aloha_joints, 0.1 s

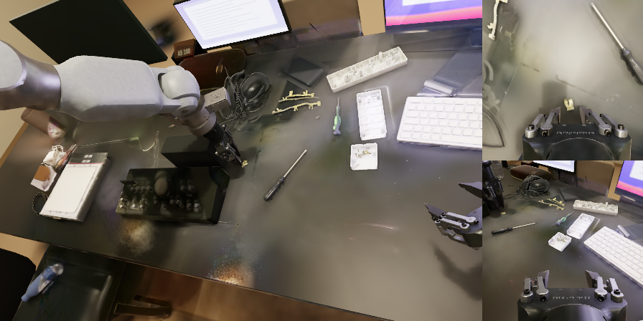R joints -37 -7 -35 125 69 -7 -4, 397 -255 157, 61 48 -64, 62 -79 0, 61. L joints -40 -73 134 -73 -92 24 32, 545 224 34, 2 -5 -100, -91 -41 0, 33. Camera 146 -206 710, 44 48 -76, 23 -88 -41
[-0.690, -1.269, 2.335, -1.272, -1.613, 0.421, 0.554, 0.33, -0.654, -0.119, -0.618, 2.180, 1.196, -0.131, -0.070, 0.60]

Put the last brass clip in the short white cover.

[-0.673, -1.276, 2.330, -1.257, -1.624, 0.427, 0.548, 0.32, -0.654, -0.119, -0.618, 2.180, 1.196, -0.131, -0.070, 0.60]
